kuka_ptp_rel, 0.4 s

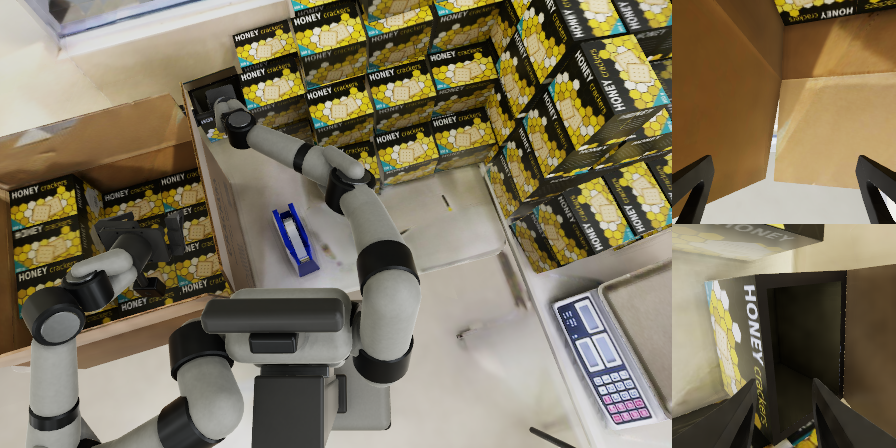R joints -57 -15 -65 -57 -19 34 -35, 573 226 156, 51 38 -77, 76 22 61, 35. L joints -156 130 -106 -139 -46 -70 -44, 197 251 406, 78 -2 -63, 0 100 -3, 89. Camera -63 -99 1176, 30 3 -95, -1 -100 -3

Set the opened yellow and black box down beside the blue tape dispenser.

R: PTP_REL {A1 5.08, A2 -10.47, A3 6.75, A4 18.75, A5 -9.25, A6 -6.54, A7 0.71}
R: GRIP(34.8)
